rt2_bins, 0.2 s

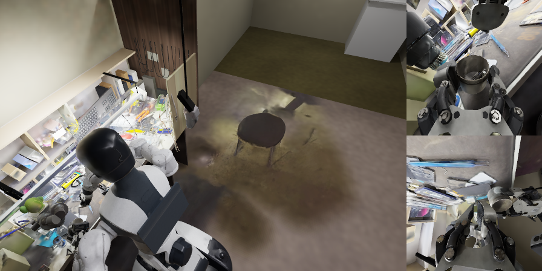R 340 125 94, 22 54 -81, -92 39 1, 6. L 300 208 64, 88 -47 -9, -45 -72 -53, 59. Camera -526 269 1293, 33 -59 -74, -87 -49 0

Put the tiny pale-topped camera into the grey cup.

0 104 153 132 133 126 135 255 128 128 128 128 128 128 153
